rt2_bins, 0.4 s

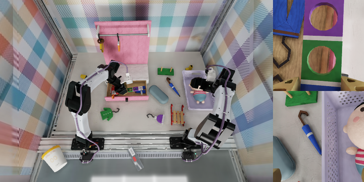R 313 -381 202, 62 26 -74, -1 -94 -33, 78. L 335 70 103, -9 -57 -82, -97 -15 21, 37. Camera -161 1 954, 50 0 -87, -1 -100 -1

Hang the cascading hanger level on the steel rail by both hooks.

0 128 162 156 182 104 127 43 116 117 161 108 177 144 255
